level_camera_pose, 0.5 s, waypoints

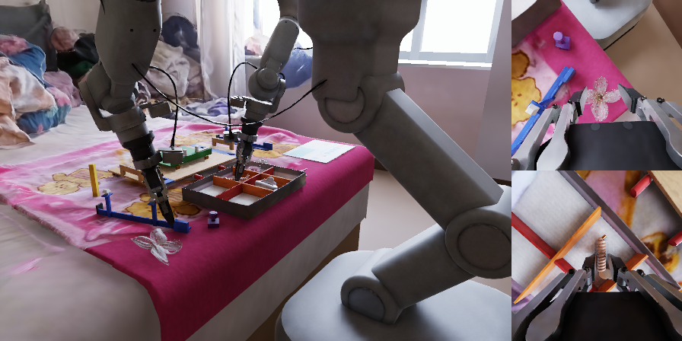R -59 441 1193, -26 97 -5, -17 0 98, 24. L -191 391 804, 28 96 -2, 30 -11 -95, 56. Camera 466, 0 33 94, 100 0 0
R485610548474597495483500598024 L452598451528596498530489405056

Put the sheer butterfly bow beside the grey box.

R485610548475597495483501598026 L451598447528596497530488406056
